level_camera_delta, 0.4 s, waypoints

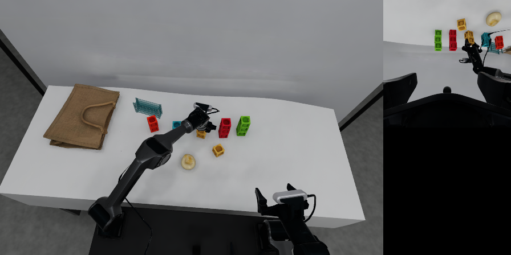R 281 758 207, -12 49 86, -99 -1 -14, 100. L 69 1032 601, 8 94 33, -97 -1 24, 44. Camera 1101, 1 86 50, 100 -2 0

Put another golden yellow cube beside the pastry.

R500500500 L499469489500504500484
